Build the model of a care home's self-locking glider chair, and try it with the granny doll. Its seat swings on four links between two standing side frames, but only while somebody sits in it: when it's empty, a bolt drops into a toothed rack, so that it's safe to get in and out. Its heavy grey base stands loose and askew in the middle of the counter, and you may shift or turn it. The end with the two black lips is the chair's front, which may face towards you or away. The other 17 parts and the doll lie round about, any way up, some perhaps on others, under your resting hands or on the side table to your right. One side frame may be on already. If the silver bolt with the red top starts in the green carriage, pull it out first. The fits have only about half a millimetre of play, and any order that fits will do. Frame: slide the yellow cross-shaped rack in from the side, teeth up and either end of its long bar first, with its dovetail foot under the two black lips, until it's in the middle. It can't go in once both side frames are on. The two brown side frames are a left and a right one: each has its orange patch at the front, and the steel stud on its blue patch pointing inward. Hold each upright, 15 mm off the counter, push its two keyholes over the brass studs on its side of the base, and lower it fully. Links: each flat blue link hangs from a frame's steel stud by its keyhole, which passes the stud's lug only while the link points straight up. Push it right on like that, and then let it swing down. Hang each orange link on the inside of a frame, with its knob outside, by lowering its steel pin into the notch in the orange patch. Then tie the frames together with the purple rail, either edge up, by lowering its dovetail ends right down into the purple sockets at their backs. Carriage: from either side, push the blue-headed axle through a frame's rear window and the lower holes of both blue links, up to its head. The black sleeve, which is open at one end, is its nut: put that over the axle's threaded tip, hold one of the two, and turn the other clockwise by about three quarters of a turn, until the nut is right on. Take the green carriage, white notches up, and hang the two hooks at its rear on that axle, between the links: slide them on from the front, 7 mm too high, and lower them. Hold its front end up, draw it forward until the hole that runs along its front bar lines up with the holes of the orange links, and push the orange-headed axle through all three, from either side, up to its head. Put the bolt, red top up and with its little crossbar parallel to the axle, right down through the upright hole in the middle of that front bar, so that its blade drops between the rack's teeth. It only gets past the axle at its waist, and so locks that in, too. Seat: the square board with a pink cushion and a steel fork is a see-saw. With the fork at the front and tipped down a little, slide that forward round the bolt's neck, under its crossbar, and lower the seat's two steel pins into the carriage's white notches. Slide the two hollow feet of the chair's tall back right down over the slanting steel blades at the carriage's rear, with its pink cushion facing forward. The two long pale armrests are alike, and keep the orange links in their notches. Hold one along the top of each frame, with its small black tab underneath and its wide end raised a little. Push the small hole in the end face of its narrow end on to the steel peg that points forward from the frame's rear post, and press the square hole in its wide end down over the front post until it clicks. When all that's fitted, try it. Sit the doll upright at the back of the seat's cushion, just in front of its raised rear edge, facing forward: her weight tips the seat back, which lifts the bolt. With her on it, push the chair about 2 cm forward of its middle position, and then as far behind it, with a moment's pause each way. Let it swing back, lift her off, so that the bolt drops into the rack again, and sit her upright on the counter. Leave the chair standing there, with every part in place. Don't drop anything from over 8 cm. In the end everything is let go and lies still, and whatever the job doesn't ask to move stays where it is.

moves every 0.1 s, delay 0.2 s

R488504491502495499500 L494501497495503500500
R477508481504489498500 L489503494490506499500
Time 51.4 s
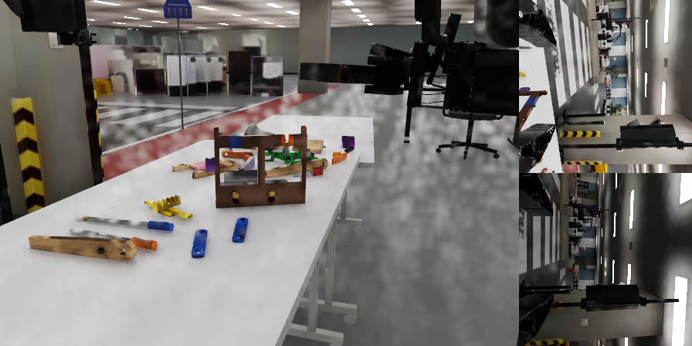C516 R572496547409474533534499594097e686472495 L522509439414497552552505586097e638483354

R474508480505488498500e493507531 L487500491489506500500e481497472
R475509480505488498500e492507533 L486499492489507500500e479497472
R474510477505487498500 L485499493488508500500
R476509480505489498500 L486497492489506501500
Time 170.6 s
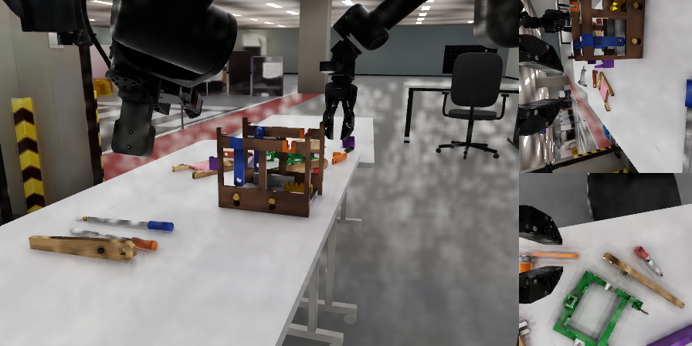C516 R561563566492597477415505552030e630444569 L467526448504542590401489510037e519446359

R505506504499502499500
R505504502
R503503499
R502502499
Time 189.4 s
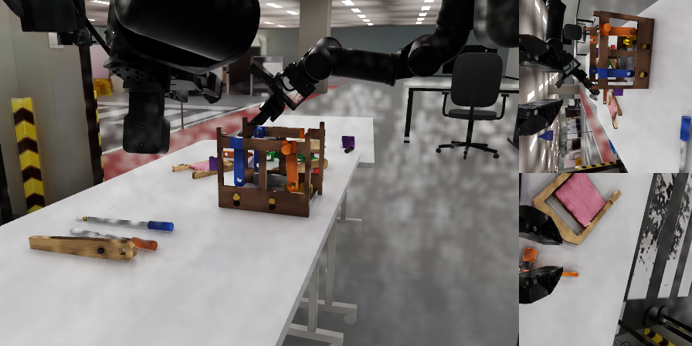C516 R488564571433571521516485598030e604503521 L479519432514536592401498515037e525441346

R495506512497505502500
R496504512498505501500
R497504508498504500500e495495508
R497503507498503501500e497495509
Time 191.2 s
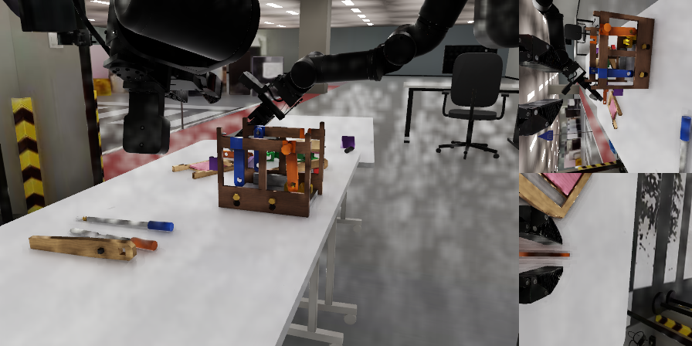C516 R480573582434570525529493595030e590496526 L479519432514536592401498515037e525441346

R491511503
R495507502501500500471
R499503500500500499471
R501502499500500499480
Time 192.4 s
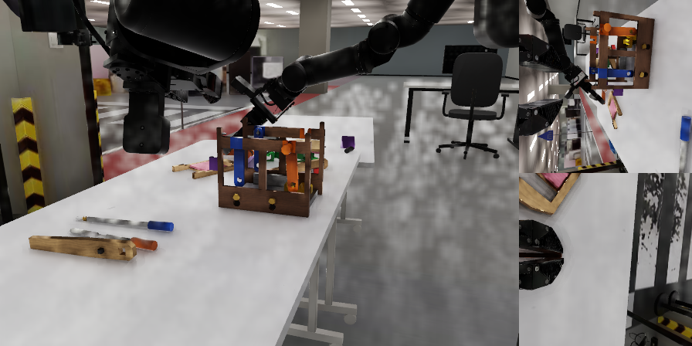C516 R476574583435572525529493595006e582490527 L479519432514536592401498515037e525441346

R500492501
R502503498
R501502498
hold
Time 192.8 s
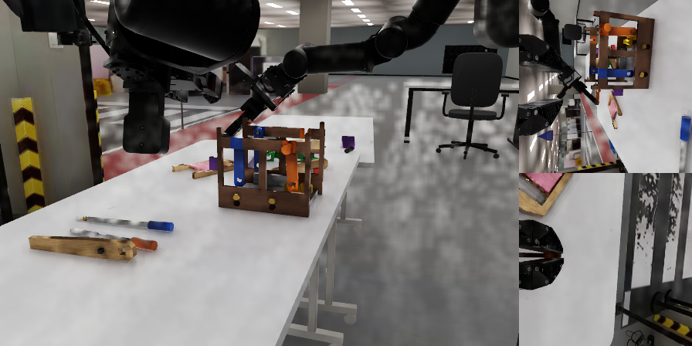C516 R475566584434571525529493595006e587492529 L479519432514536592401498515037e525441346

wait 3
R504488493502495500495 L511495510500503500500
R508476487504490499495 L521490521501506499500
R510470488506488499495 L524487526502508499500
R509469487506488498495 L524488525501508500500
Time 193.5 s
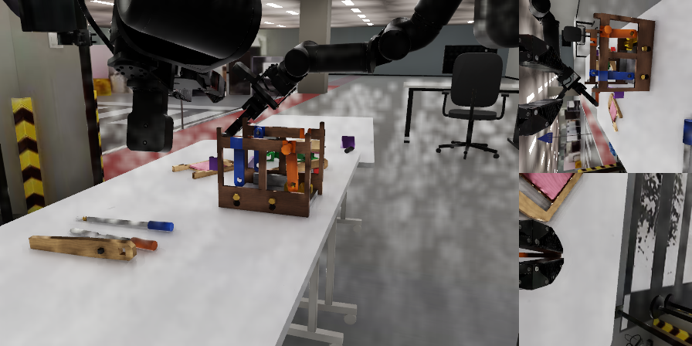C516 R476564581433571523524492597006e590493530 L481518434516536592402499518037e524440346

R510470485505488498495 L524488524501507500500
R508469485505488499495 L525487524502508499500
R510471486505488499495 L525489524502508499500
R510470486505488498495 L525488525501508500500
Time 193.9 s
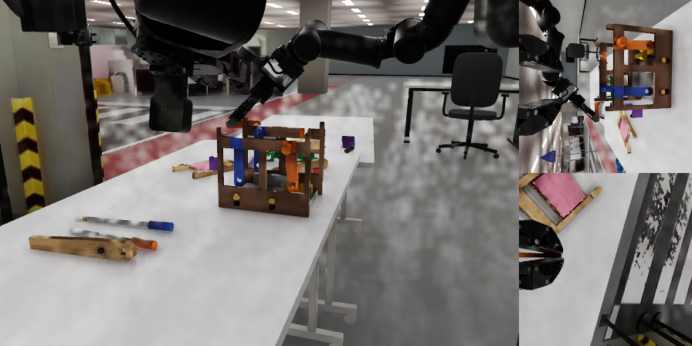C516 R480552575432572516507485599006e599494535 L491513445527534590404499529037e523437349

R510470486505488498495 L524487525501508500500
R508470485505488499495 L524487525502508499500e497499506
R509471485505488498495 L525488524502508499500e497500506
R510471485505488498495 L525487524502507499500
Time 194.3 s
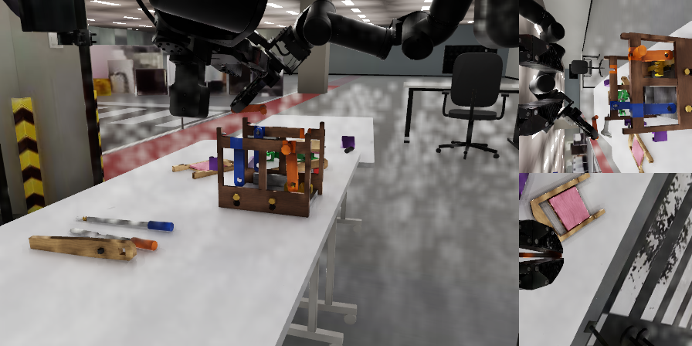C516 R484539570432572509489478597006e606491542 L501508455537532587408499539037e520435353

R509470486505488499495 L525488525501508500500
R509470485505488499495 L525487525501508500500
R510471485505488498495 L524487524502508500500
R510470485505487498495 L514493514501504500500
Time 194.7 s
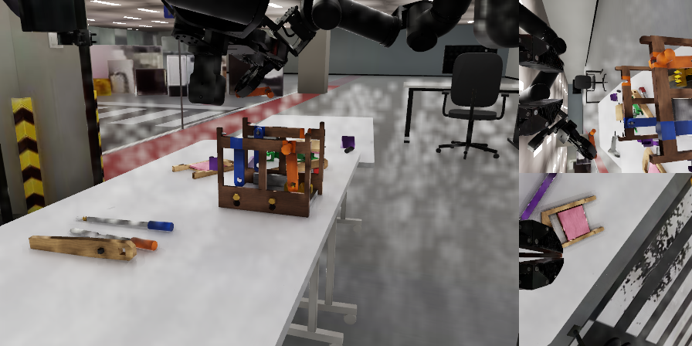C516 R489528563433574502472472592006e611485550 L511504465547530583413499549037e519434357

R509467486505487499495 L504497504
R508469486505488499495
R508469485505488499495
R508468484505488499495
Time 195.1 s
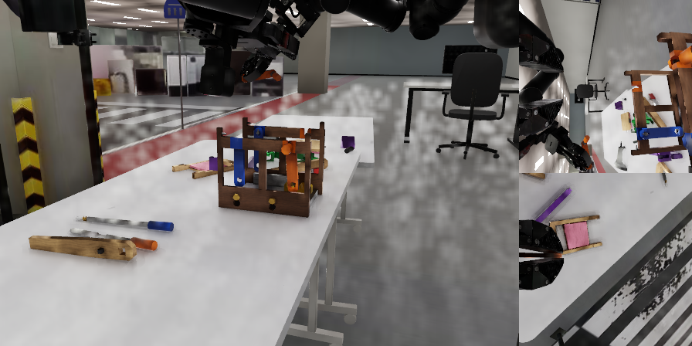C516 R493516557436576495455468583006e614476557 L516501470551529581416498554037e517433361

R507468486505488499495
R509469484505487499495
R511470483506486498495
R508477487505489499495
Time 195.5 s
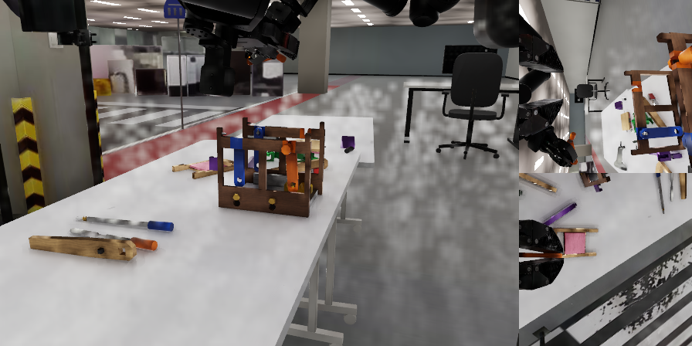C516 R497504550439579489440464572006e615467562 L516501470551529581416498554037e517433361

R508479486506487499495
R512479481506484498495
R513479480507483498495
R514484480507482498495
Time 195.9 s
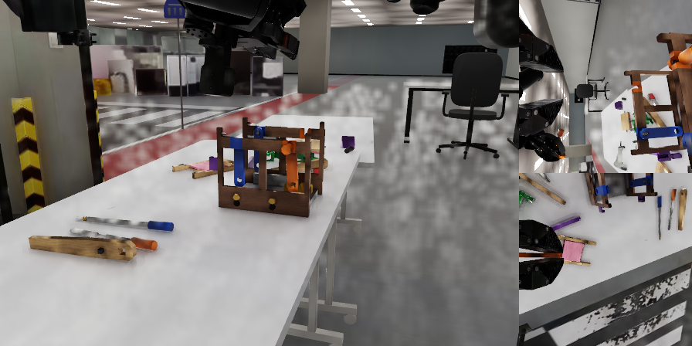C516 R502495543445582483426462556006e617459565 L516501469551529581416498554037e517433361

R514489479507482498495
R513493480508483498495
R514496479507482498495
R514497478507482498495
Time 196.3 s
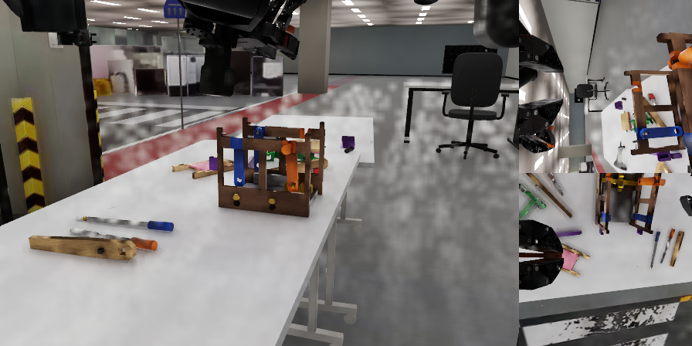C516 R508490534453586478413461530006e618453567 L516501469551529581416498554037e517433361

R514497480507483498495
R514498478507482497495
R514499479507482497495
R513498478506482498495
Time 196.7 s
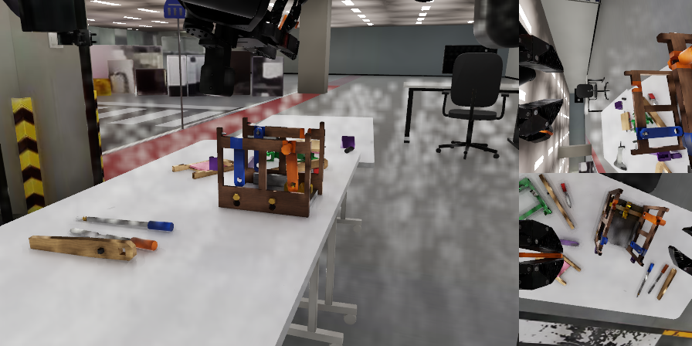C516 R515490525463590476407463503006e617452568 L516501469551529581416498554037e517433361

R513498478506482498495
R513498478507482498495
R514498477507482498495
R514498477506482498495
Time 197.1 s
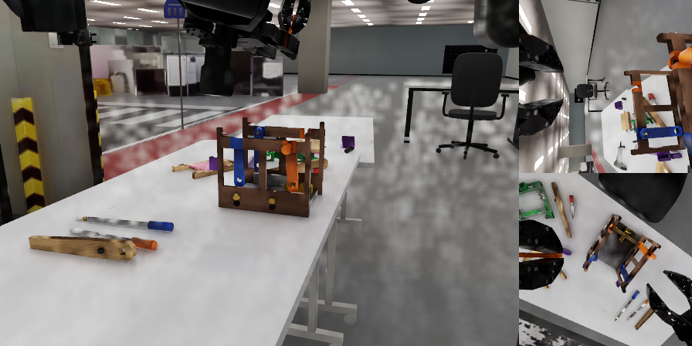C516 R521490516474594476409468475006e612453567 L516501469551529581416498554037e517433361

R513499478506482498495
R513500478507482498495e483494498
R513501478507482498495e483491499
R514503479507482498495
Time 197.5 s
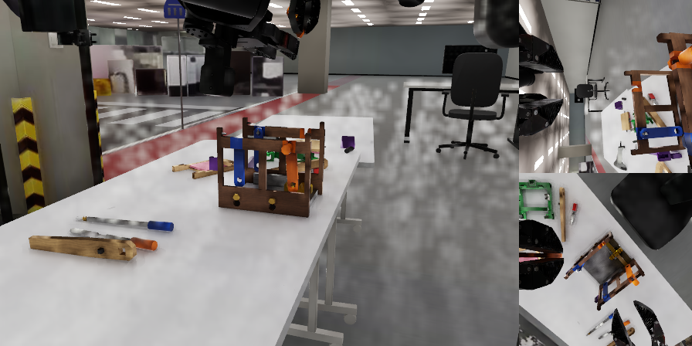C516 R527490507483597480418475449006e606455565 L516501469551529581416498554037e517433361

R515508478506482497495
R515512478506482497495
R512520480506484498495e484497496
R511526482505485498495e487495497
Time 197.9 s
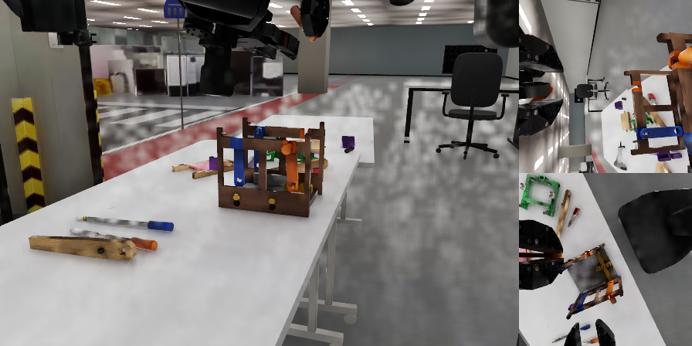C516 R534493498492599486433484427006e599454564 L516501469551529581416498554037e517433361

R510524487505488498495
R507527490503492499495
R506532492502493499495
R507536492502493498495e495501498
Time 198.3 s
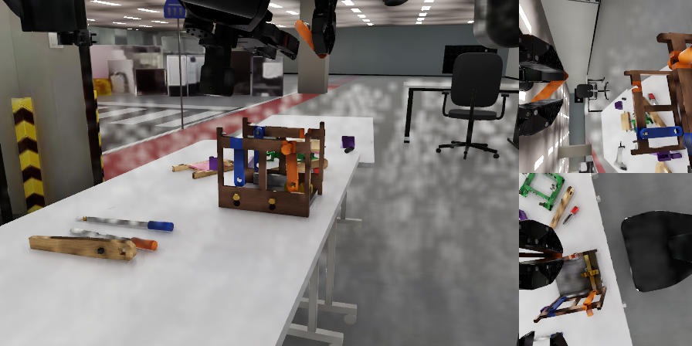C516 R538502491496600492448491415006e593455562 L516501469551529581416498554037e517433361

R505524495501496498495e495493500
R504523498502497499495
R502529496502496500495
R506536493502494498495
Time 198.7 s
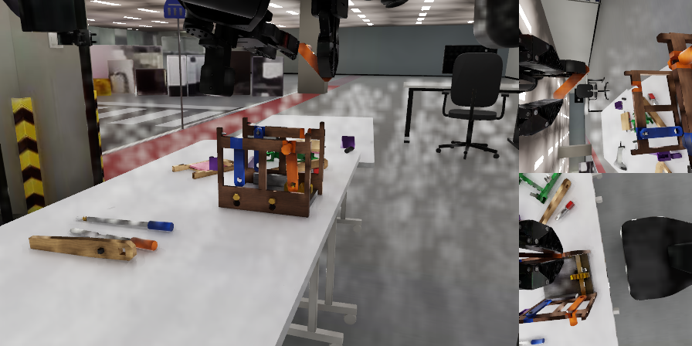C516 R540514489498600494455494411006e592456561 L516501469551529581416498554037e517433361

R505525496501496498495
R505524496501497498495e494502496
R503530495502496499495e492504495
R505535494503494499495
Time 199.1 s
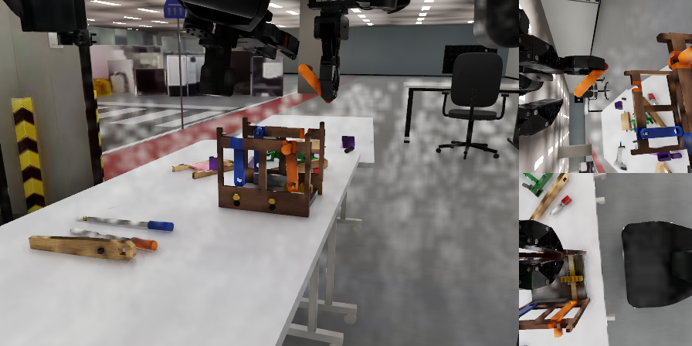C516 R541526486500600497461497408006e590460559 L516501469551529581416498554037e517433361

R504524496501496499495
R504520497500498498495
R501521499501499500495
R503524498501498499495
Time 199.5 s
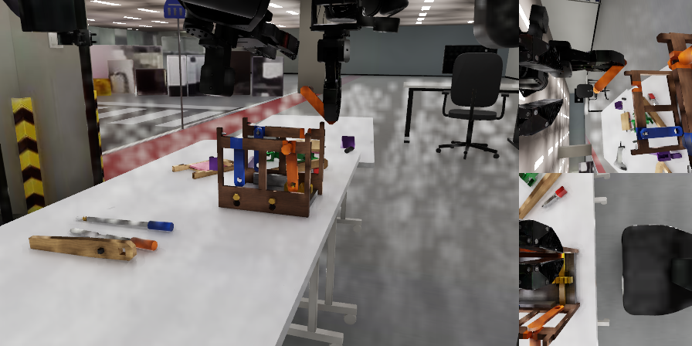C516 R543537484500600499466499406006e588463556 L516501469551529581416498554037e517433361

R503522498
R501514500
R501512500
R500513500
